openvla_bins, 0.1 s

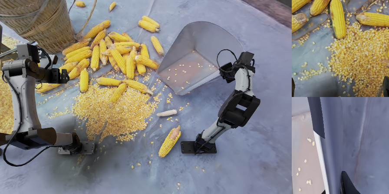R 464 -146 972, -4 -13 99, 48 87 13, 4. L -434 -93 776, -1 1 100, 100 0 1, 98. Camera 972, 1 -46 -89

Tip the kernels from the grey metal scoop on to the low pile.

128 128 128 128 128 128 0 128 128 128 128 128 128 255
